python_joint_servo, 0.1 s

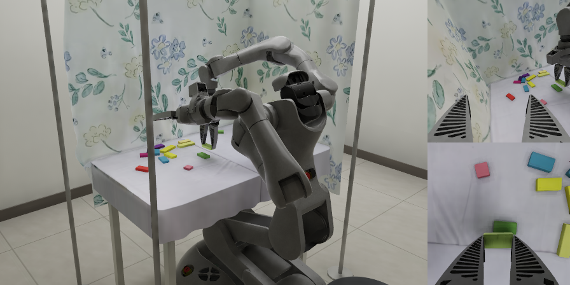R joints 54 -18 -121 -93 57 -52 59, 500 -48 64, 1 1 -100, 100 8 1, 57. L joints 134 15 -151 -164 -127 60 -18, 266 317 309, 93 -4 -37, -15 -95 -26, 119. Camera -963 1163 765, 72 -61 -34, -65 -76 0
right.servo_j([0.943, -0.314, -2.114, -1.622, 1.003, -0.899, 1.035])
right.gripper.move(0.057)
left.servo_j([2.344, 0.263, -2.641, -2.870, -2.217, 1.044, -0.311])
left.gripper.move(0.119)

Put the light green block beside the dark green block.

right.servo_j([0.873, -0.185, -2.077, -1.468, 1.035, -0.964, 1.034])
right.gripper.move(0.040)
